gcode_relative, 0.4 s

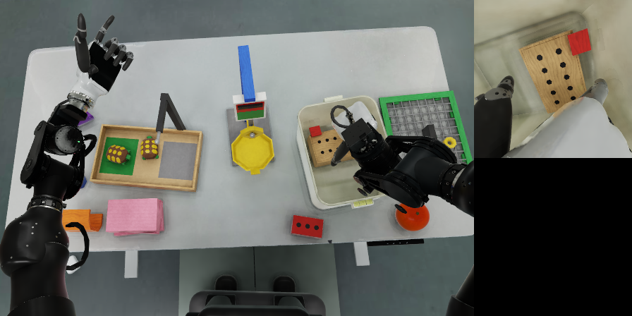R 454 -228 19, -5 -12 -99, 99 -10 -3, 91, tips 59 64 226, 67 179 212, 11 109 168, -6 123 161, -22 138 155. L 639 285 235, 62 -51 60, 63 -14 -77, 94, tips -70 60 227, -75 178 213, -16 105 170, 1 120 164, 17 134 159. Camera 160 -10 869, 29 5 -96, 1 -100 -5

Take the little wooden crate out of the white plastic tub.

T1 G91 G1 X1.8 Y2.1 Z-5.5 A0.0 B0.0 C-0.6 S94.1
